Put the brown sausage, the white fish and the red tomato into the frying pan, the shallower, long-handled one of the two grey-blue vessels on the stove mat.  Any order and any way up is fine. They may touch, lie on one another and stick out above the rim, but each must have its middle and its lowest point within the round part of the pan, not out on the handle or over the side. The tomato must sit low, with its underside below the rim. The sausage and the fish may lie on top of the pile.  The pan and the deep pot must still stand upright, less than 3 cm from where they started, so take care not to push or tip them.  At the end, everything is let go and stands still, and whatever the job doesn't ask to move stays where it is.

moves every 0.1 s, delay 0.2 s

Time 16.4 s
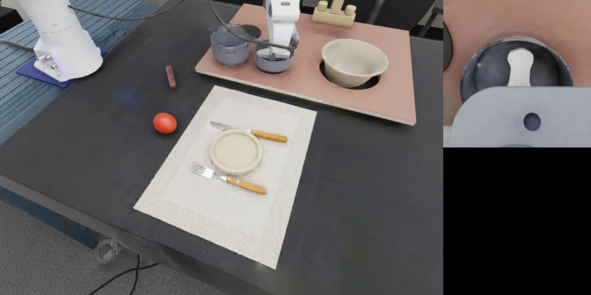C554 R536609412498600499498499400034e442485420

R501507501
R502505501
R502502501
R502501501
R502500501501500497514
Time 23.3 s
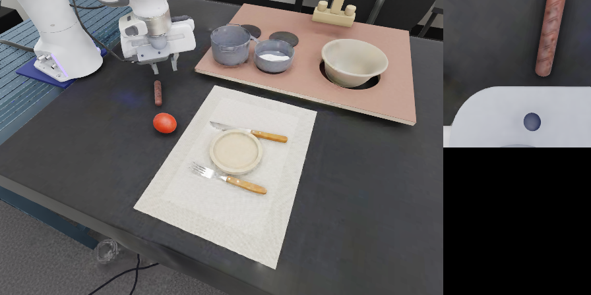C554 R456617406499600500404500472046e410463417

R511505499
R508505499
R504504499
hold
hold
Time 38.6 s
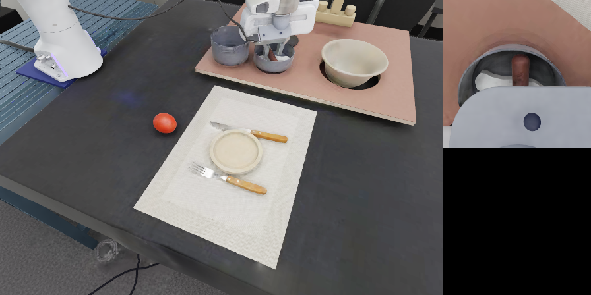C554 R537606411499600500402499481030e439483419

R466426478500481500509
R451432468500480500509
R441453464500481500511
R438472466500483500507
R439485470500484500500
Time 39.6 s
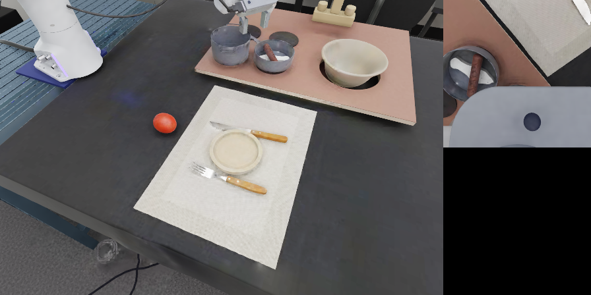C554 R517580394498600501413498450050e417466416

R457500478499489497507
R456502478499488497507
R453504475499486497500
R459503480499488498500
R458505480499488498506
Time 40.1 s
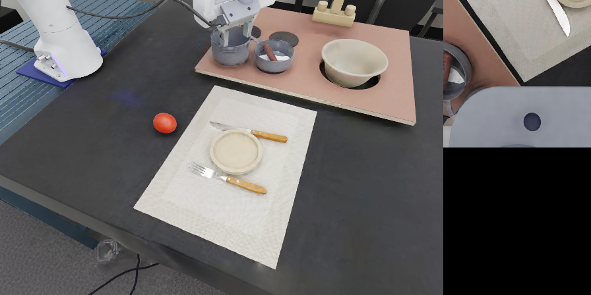C554 R506582385498600501421499439057e411464414

R458506480499488498506
R455509477499486497500
R461507482499489497500
R460508481499489498506
R459510482499488498506
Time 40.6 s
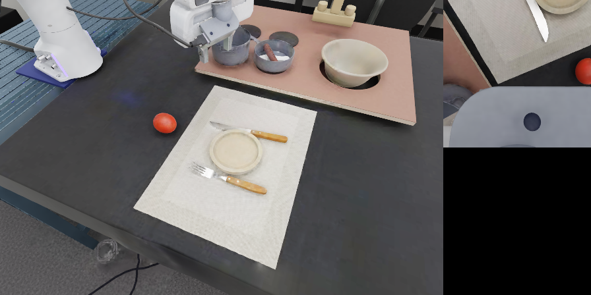C554 R495586376498600501428499430062e407463413

R457512479499486498500
R463509484499489497500
R462511483499489497507
R462513483499488497507
R459516481499486498500
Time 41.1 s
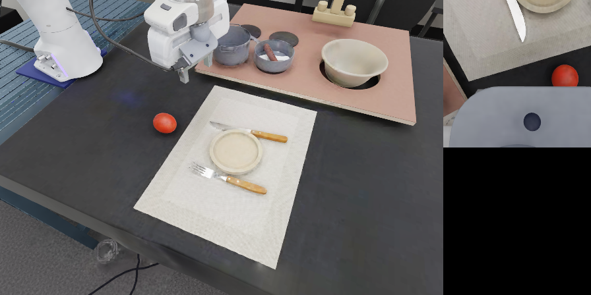C554 R484591367498600501437499422070e405462411

R465513486499489498500
R466517485500489498500
R468521486500489498500
R469524486500488498500
R471524487500490498500
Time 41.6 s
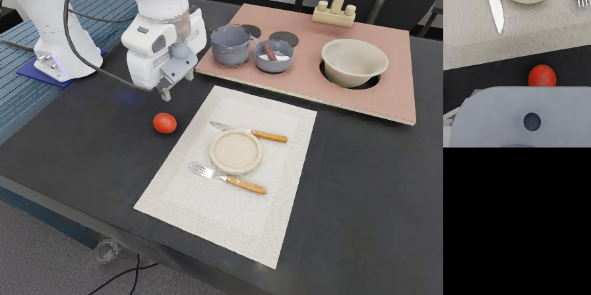C554 R473596360498600500448499415074e404462409

R479518492500493498500
R485517496500496498500
R489516499500497498500
R490516500500497497500
R489515500501498497500
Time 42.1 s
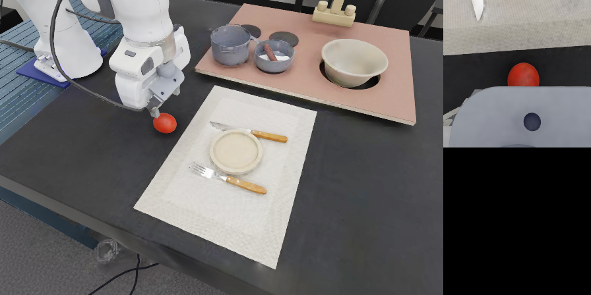C554 R466604354497600499456498410074e408464405

R489514500501498498500
R490512500
R491511501500498498500
R493510501500498497500
R493509502500498497500
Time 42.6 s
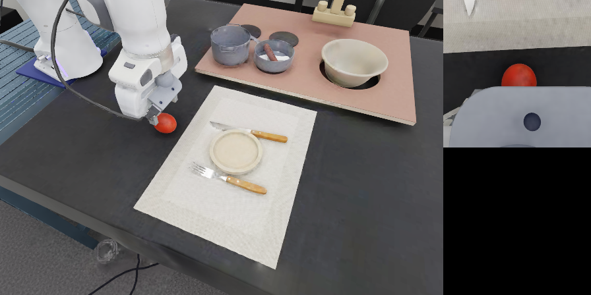C554 R464608353497600500458498409074e411466403

R494506502
R494504503
R495502503
R495501504
R495501504
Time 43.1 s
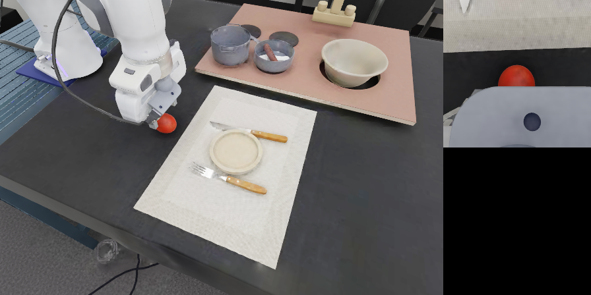C554 R463610353498600499459498409074e412467402

R495501503
R495500503
R497499502
R499498502
R500497501
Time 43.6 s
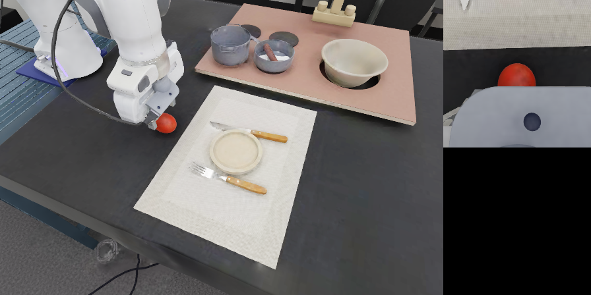C554 R462611353499600500460499409074e412467402

R500497501
R500497501
R500497501
R500497501
R500498501
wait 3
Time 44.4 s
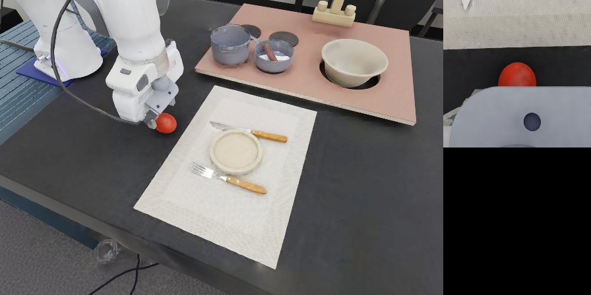C554 R462611353500600499460499409074e411467402

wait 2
R500507500
R500513500
R500518500
R500521498
R501523496
R501521495
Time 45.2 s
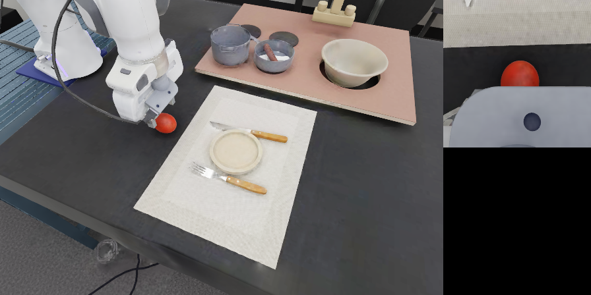C554 R462612355500600500459500409074e412467401

R502520495
R503519494
R504518494
R504517494
R504515493
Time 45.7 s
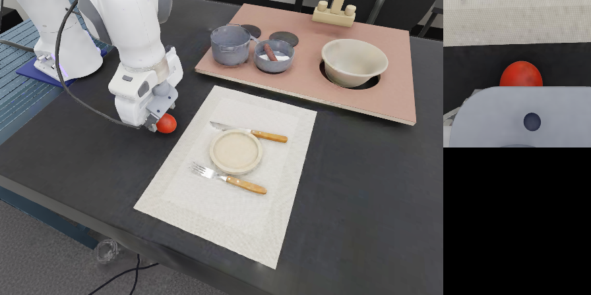C554 R461616355500600500459500409074e415469400

R505513493
R505511493
R506510492
R506509492
R506509492
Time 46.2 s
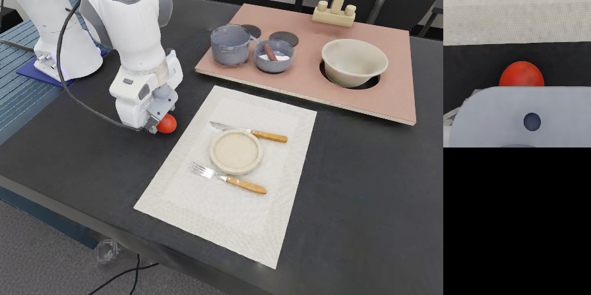C554 R461618355500600500459500409074e416470399

R505509493
R503508495
R502505498
hold
hold
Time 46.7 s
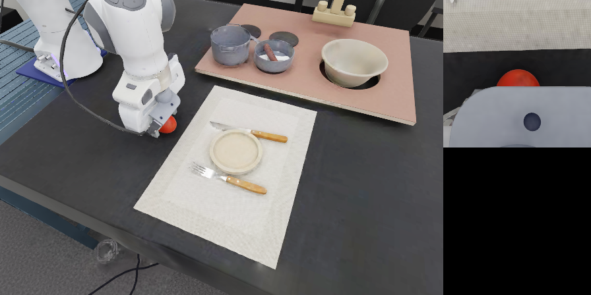C554 R462620353500600500460500409074e418471397

R500496501
R499496501
R499496501
R499496501
R499496501
R499496501
R499496501
R498497502
R498498502
R497499503
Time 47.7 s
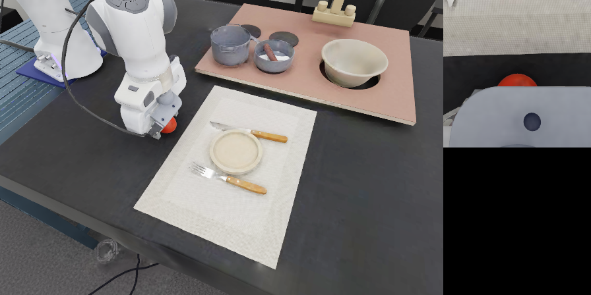C554 R463620353500600499460499409074e419472397

R496500503
R497500503
R498500502
hold
hold
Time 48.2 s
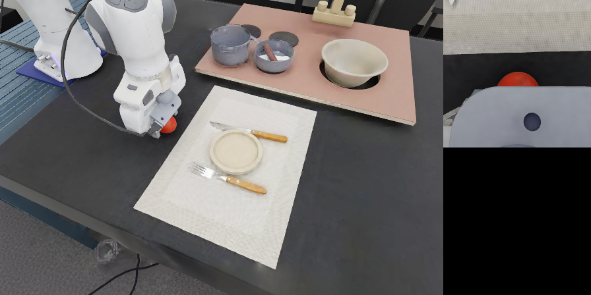C554 R462620354500600500460500409074e419472397

hold
hold
R500500500500500500460
R500500499500500500460
R500500499500500500460
R500500499500500500460
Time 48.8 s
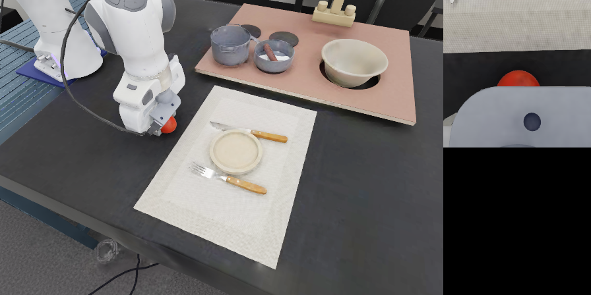C554 R462620354500600500460500409051e418471397

R500500499500500500460
R500500499500500500460
R505486502
R509471506
R520465513500501500490
